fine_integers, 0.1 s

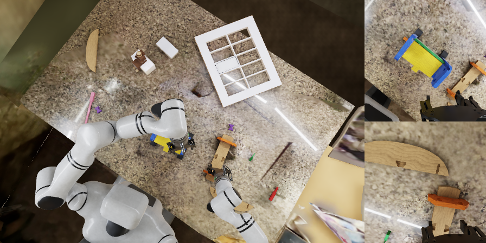R 300 -233 64, 23 5 -97, -28 96 -1, 58. L 298 -59 231, -18 -18 -97, 68 -73 1, 61. Camera 292 -54 1163, 10 5 -99, 48 -88 1
30010,-23253,6425,-4122,28742,315,5835,29804,-5906,23086,28072,10996,-3620,6133

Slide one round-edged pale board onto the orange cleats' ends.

29123,-24534,7879,-6297,28497,221,5915,29812,-5887,23075,28070,11007,-3618,6200
